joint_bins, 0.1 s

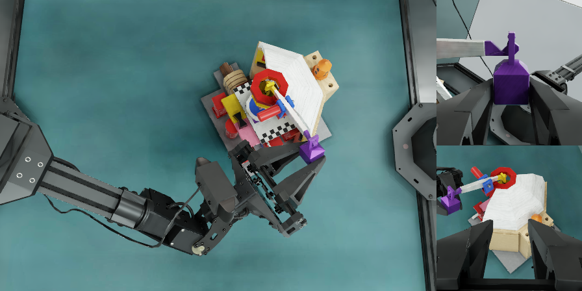R joints -15 -61 25 2 65 -2, 39 -278 409, 16 84 -52, 98 -21 -4, 30. L joints -20 34 -2 -59 -72 26, -55 -135 238, 57 -79 23, -80 -46 38, 25. Camera -158 14 784, 21 -3 -98, 0 -100 3

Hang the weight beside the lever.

128 128 128 128 128 128 108 128 128 128 126 127 129 0
